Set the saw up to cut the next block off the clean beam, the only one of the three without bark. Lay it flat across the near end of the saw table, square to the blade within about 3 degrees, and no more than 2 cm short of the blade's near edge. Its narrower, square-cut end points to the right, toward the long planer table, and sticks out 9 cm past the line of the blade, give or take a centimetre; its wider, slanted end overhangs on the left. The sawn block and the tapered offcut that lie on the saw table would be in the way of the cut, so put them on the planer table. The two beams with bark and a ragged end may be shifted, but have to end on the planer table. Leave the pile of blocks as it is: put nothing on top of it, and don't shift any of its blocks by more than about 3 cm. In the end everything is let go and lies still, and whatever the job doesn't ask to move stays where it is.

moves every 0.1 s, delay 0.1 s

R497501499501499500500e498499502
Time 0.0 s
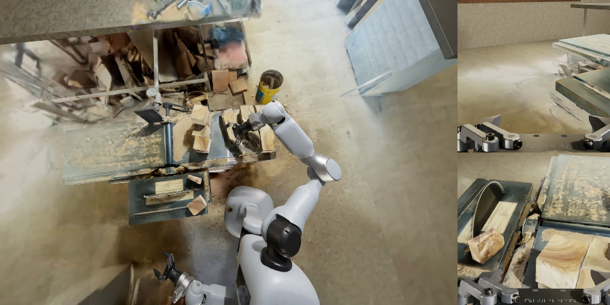C581 R488682288422558477469496595102e609655247 L392723119414527544544494590102e540712058

R489504498504496499500e494497508
R476509495508492497500e486493517
R464512491511488496500e478489525
R454514486515484496500e471484530
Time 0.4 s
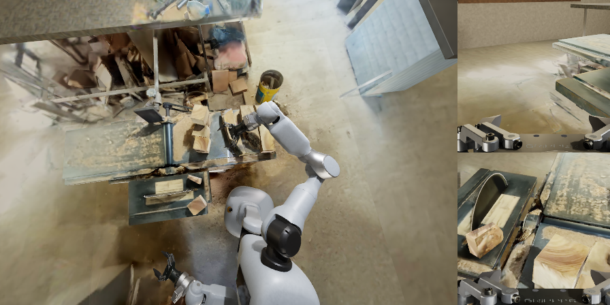C581 R482685287425562476462489592102e605653251 L392723119414527544544494590102e540712058

R447516481518481496500e465480533
R442518474520477496500e457476535
R440519468522473496500e450471535
R439519462524470497500e443467533
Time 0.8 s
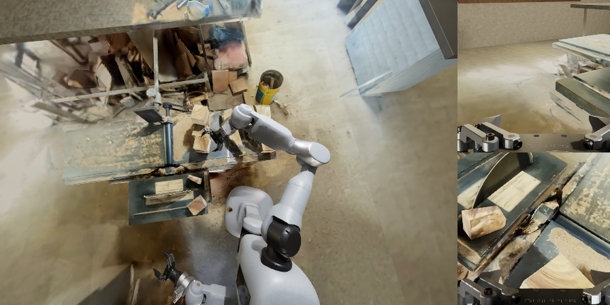C581 R461694280436573475437469571102e590644265 L392723119414527544544494590102e540712058

R442520455525468498500e439463528
R448521449525465498500e435459522
R455524444524463497500e430458515
R464525444523462496500e428454507
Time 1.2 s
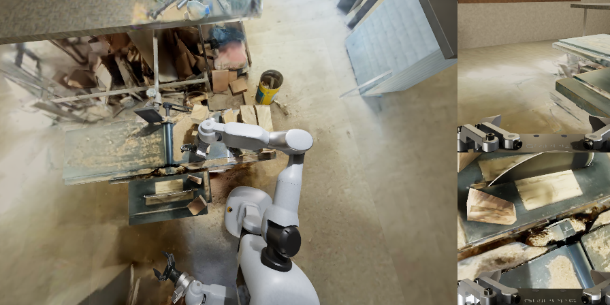C581 R438705261452585477412453512102e561627275 L392723119414527544544494590102e540712058

R475525447522461496500e430453499
R485526449520461495500e432455491
R496527455518463493500e435457483
R504525462517465492500e440459477
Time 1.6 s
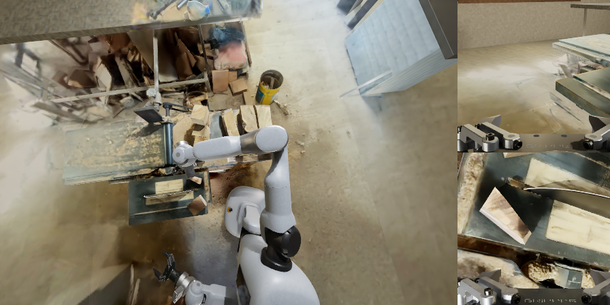C581 R432714245467592481418462457102e537611274 L392723119414527544544494590102e540712058

R511524472516468491500e446462473
R516521480514471490500e452467471
R518517488512475490500e460471470
R518513494511479491500e467476472
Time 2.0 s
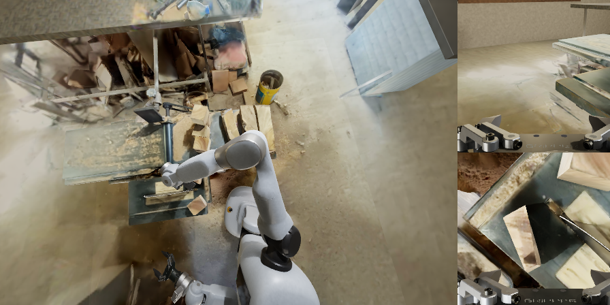C581 R437723237486599490444484419102e516597264 L392723119414527544544494590102e540712058

R516509499509483492500e475481476
R513506500506488494500e482487482
R507503502504494496500e490492489
R504501501502498498500e496497495
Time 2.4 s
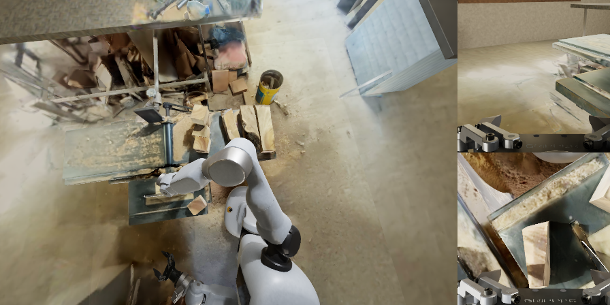C581 R442726237497600499462498408102e506590256 L392723119414527544544494590102e540712058

hold
hold
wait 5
R503507502500501500500
R506514504500503500500
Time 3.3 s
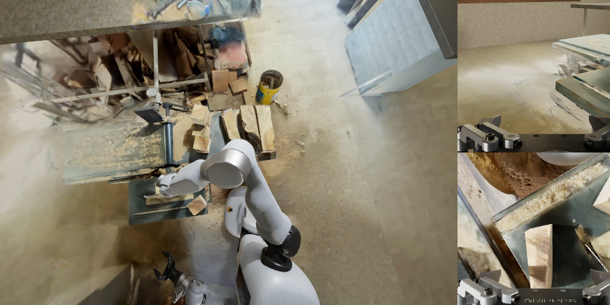C581 R443726238498600501463500407102e505589255 L392723119414527544544494590102e540712058

R507516503
R505514501
R502517500
R501521500
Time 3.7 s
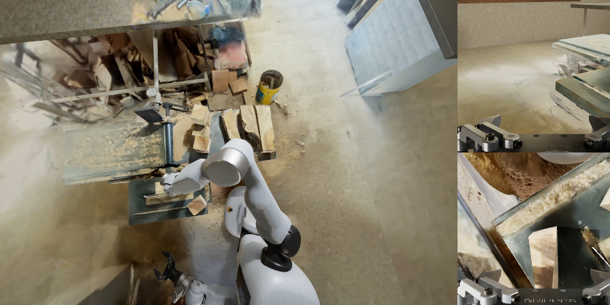C581 R445731239498600501461500408102e504592256 L392723119414527544544494590102e540712058

R501521499
R500519499
R499511499499500500460
R499504499499500500460
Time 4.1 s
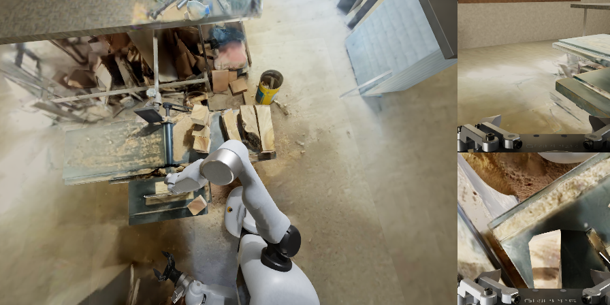C581 R445739239499600501460500408093e501596256 L392723119414527544544494590102e540712058

R498501499500499501460e498498497
R499501498500499500460e498498497
R500500500500500500460
R499500500500500500460
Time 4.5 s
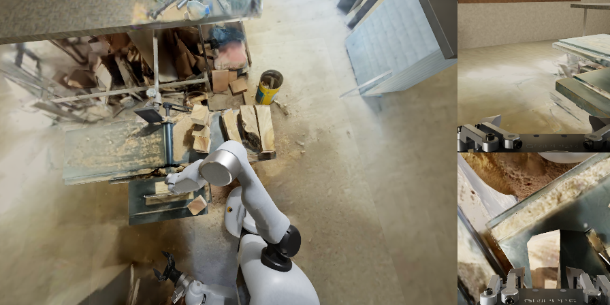C581 R445740239498600501461500408041e500596255 L392723119414527544544494590102e540712058

R499500500499500500467
R500499500500500500470
R499499500500500500470
R500500500500500500470
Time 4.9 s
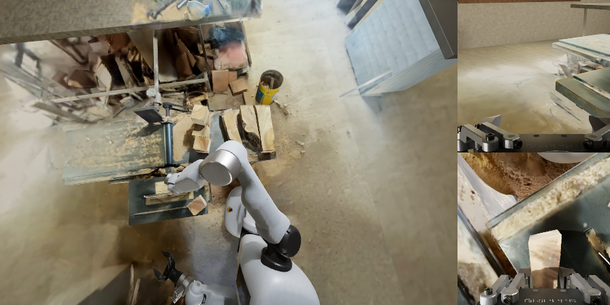C581 R445739238498600501461500408031e500595255 L392723119414527544544494590102e540712058

R500489500
R499478500
R498474500
R499476500
R500487500
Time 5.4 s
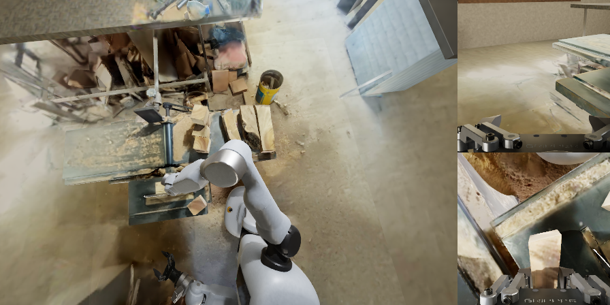C581 R445731238498600501461500408031e503592255 L392723119414527544544494590102e540712058

R499495500
hold
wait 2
R493501514499497500490
R486502527499493500490
